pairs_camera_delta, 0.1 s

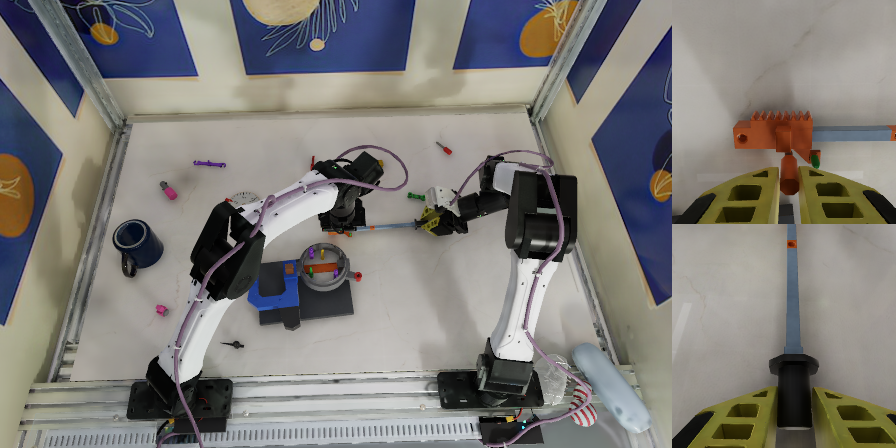R 213 -2 1100, -80 31 52, -6 -89 45, 16. L 15 5 1069, 4 31 95, 100 -6 -2, 8. Camera 977, -1 -51 -86

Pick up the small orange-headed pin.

R: position x=+19 y=+15 z=-3 rotation rx=-4.6 ry=-0.9 rz=-0.5 grip=-16 | L: position x=+0 y=+0 z=+0 rotation rx=-0.3 ry=-0.2 rz=+0.2 grip=-8
